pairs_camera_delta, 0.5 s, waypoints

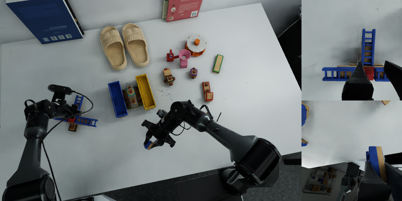R -4 166 809, -48 64 60, 80 59 1, 23. L -335 38 869, 5 3 100, 98 18 -6, 47. Camera 930, 0 -29 -96

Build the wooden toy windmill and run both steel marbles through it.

R: position x=-13 y=+26 z=+42 rotation rx=-9.6 ry=+3.8 rz=-1.4 grip=-13 | L: position x=+0 y=+0 z=+0 grip=+1
